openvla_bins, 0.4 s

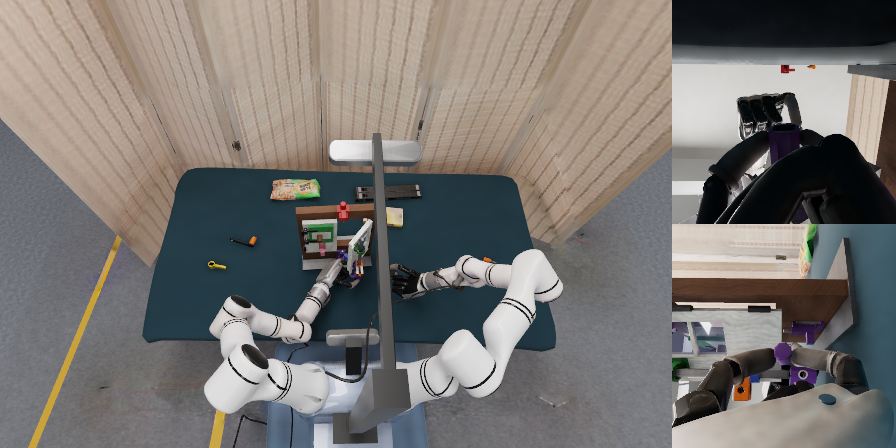R 180 148 1267, -84 -46 28, 1 51 86, 13, tips 14 97 113, 5 114 148, -8 78 94, -25 82 77, -43 76 77. L 74 180 1289, 99 8 9, 2 -86 51, 22, tips 18 96 115, 44 116 141, 34 75 79, 51 74 70, 61 80 51. Camera 1255, 0 -51 -86

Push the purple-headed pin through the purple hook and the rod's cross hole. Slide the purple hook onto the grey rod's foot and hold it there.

128 128 128 128 128 128 0 128 128 128 128 128 128 128 128 128 128 128 128 128 128 128 128 125 124 129 128 124 0 128 128 128 128 128 128 128 128 128 128 128 128 128 128 128
